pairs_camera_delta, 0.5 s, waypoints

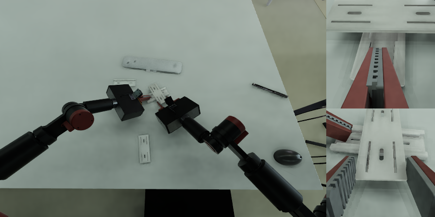R 2 -30 583, -44 -43 79, 85 -49 21, 39. L -72 -50 605, 68 -19 71, 54 79 -30, 0. Camera 561, 0 -37 -93

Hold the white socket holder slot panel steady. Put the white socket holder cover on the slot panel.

R: position x=-2 y=+0 z=+7 rotation rx=+0.2 ry=-0.1 rz=+0.0 grip=-39 | L: position x=-1 y=+2 z=+2 rotation rx=-0.5 ry=-0.5 rz=+0.5
